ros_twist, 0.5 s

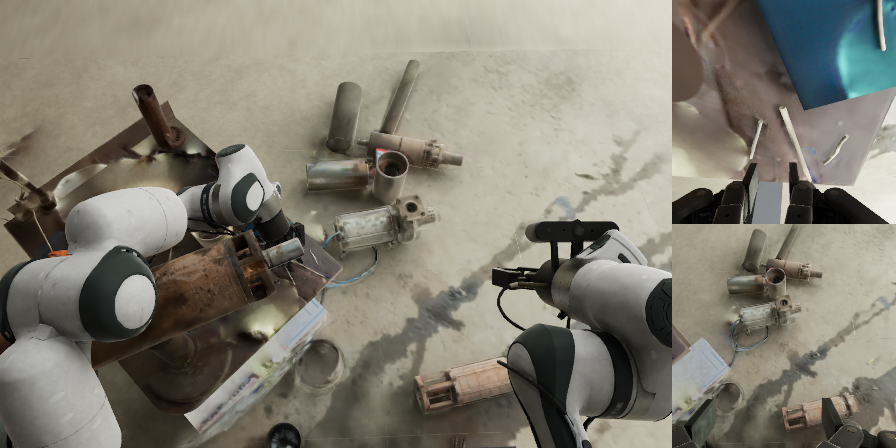R 348 -364 390, 47 1 -88, -2 -100 -2, 89. L 513 65 44, -41 -33 -85, 69 -72 -5, 30. Camera 71 -13 1158, 44 -3 -90, -3 -100 1

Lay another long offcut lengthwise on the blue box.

right_twist: {linear: {x: 0.000, y: 0.000, z: 0.000}, angular: {x: 0.00, y: 0.00, z: 0.00}}
right_gripper: {position: 0.089}
left_twist: {linear: {x: 0.000, y: -0.001, z: -0.033}, angular: {x: -0.01, y: 0.01, z: 0.00}}
left_gripper: {position: 0.030}
